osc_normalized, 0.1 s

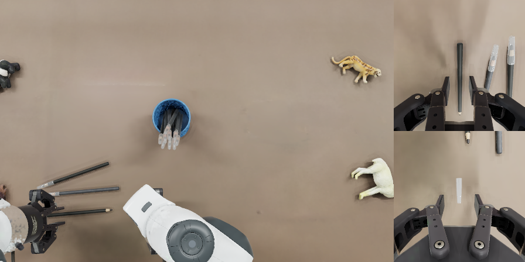R 336 120 33, 0 31 -95, 100 1 0, 50. L 339 335 35, 2 -18 -98, 100 8 0, 32. Camera 437 13 883, 12 -1 -99, -1 -100 1

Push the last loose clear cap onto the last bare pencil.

[0.000, 0.011, -0.008, 0.000, 0.000, 0.000, 0.09, 0.000, 0.000, -0.010, 0.000, 0.000, 0.000, 0.26]
